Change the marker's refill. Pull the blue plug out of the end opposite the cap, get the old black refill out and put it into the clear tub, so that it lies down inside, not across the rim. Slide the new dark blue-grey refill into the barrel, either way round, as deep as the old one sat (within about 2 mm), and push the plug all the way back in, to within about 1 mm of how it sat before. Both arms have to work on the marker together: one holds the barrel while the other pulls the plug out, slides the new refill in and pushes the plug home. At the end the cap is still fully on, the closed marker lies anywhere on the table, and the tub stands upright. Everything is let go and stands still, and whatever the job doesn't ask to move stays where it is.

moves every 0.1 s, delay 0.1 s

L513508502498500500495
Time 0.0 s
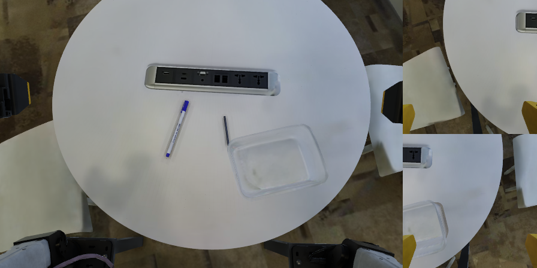C572 R588606299499589545600503498094 L411605304499588548600502497094

L525516503497499500495
L529518504496498499500
L529517504497496500495
L529517506497495500495
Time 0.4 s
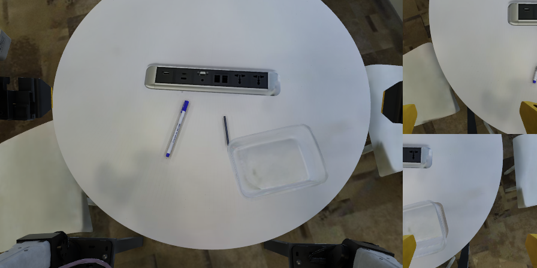C572 R588606299499589545600503498094 L420611305501590543600501494089

L528517506497494500500
L527519506496494500494
L529520507497494500494
L528519507497494500500
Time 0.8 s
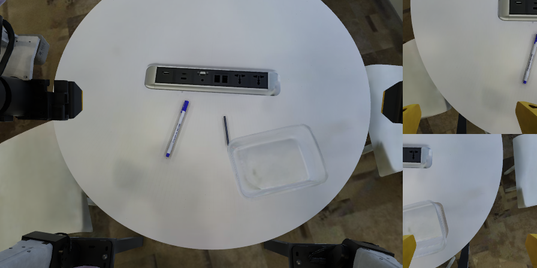C572 R588606299499589545600503498094 L431617306501592538600501495081

L529520506496494500495
L530520507496494500495
L529519507497495500500
L529520507497495500494
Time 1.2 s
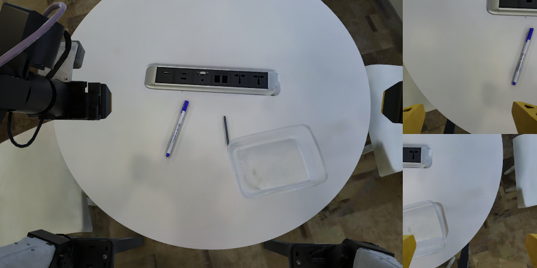C572 R588606299499589545600503498094 L442624307501594533600500497076

L531520506497495500494
L529519506497495500500
L530520506497495500495
L532520508497495500495
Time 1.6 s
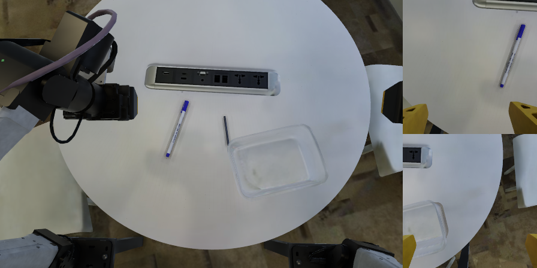C572 R588606299499589545600503498094 L453631308500596528600500499069

L531518508497496500500
L533516509498496500494
L536512512500497498494
L536508513501497497500
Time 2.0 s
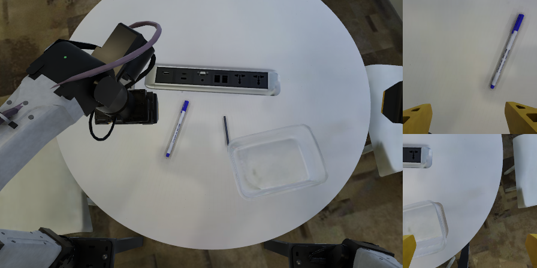C572 R588606299499589545600503498094 L462641309497598520600503501062

L537509512500497497495
L540510512500497497495
L539510512500497497500
L540512511499497496495
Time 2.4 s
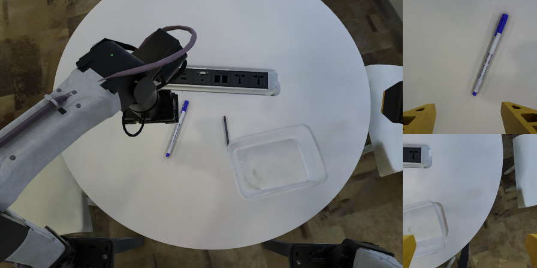C572 R588606299499589545600503498094 L473647311496599516600503503056

L542512511498497496495
L541511510498498496500
L541513508498498496494
L541514507497498496494
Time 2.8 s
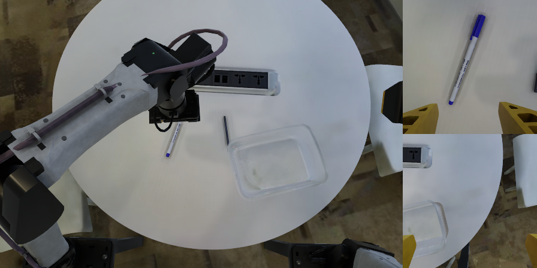C572 R588606299499589545600503498094 L484654313496599512600503504050

L539512507497498496500
L540514506496498496495
L539514505496498497495
L538513505496498497500
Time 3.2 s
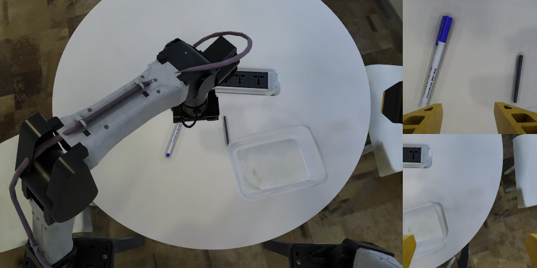C572 R588606299499589545600503498094 L496660315498600508600502506043

L528508503498499497500
L524506503498499497494
L522503503499499497494
L523504503499499497500
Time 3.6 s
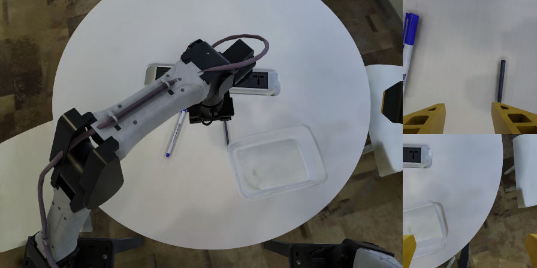C572 R588606299499589545600503498094 L503665316498600505600501507038

L520505501
L518504501498500498500
L516502501
L515502501
